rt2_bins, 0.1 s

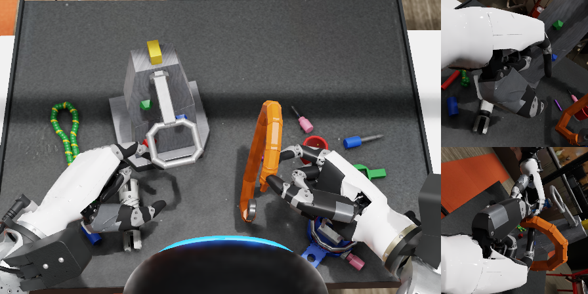R 273 -64 206, 15 96 22, 91 -5 -40, 16, tips 5 85 181, -5 119 178, -14 82 116, -32 84 115, -51 89 116. L 286 68 131, 13 -90 -41, -97 -3 -25, 38, tips -3 -70 185, -12 -127 180, -21 -81 116, -38 -83 114, -56 -87 113. Camera 2 17 861, 42 -3 -91, -1 -100 3

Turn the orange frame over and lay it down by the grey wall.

0 128 130 128 135 129 127 255 128 128 128 128 128 128 128 128 128 128 128 128 128 128 128 128 128 128 128 128 128 138 128 128 128 128 128 128 128 128 128 128 128 128 128 128 128
